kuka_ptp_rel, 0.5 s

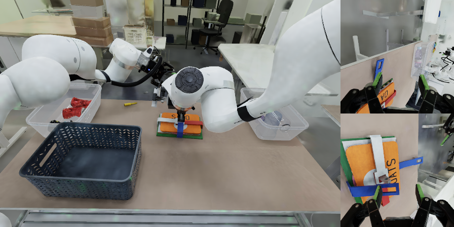R joints 17 6 22 -128 -68 149 10, 524 -52 110, 66 -4 -75, 75 -5 66, 70. L joints -1 54 -32 -60 -36 127 3, 750 -19 132, 3 -86 -50, 2 -50 86, 70. Camera -82 23 555, 79 -4 -61, -1 -100 5

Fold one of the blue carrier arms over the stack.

R: PTP_REL {A1 0.19, A2 3.24, A3 -0.72, A4 0.86, A5 -4.90, A6 0.45, A7 4.25}
R: GRIP(69.9)
L: GRIP(69.8)
